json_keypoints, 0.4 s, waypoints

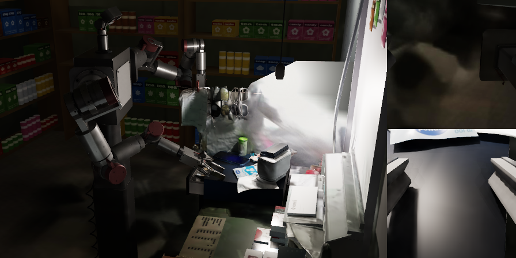R 464 -89 14, 88 7 -46, 8 -100 0, 61. L 325 457 127, 2 -3 -100, -1 -100 2, 82. Camera 511 -1776 832, -10 93 -34, 99 10 0
{"right": {"points": [358.1, -97.2, 69.2, 460.8, -48.6, 13.4, 467.3, -129.1, 13.6]}, "left": {"points": [322.3, 459.6, 247.0, 324.4, 405.6, 128.4, 325.6, 507.6, 125.8]}}

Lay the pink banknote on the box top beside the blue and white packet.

{"right": {"points": [358.6, -98.3, 67.7, 460.4, -38.7, 12.2, 469.2, -140.4, 12.9]}, "left": {"points": [322.4, 459.6, 247.2, 324.5, 405.5, 128.6, 325.7, 507.5, 125.9]}}
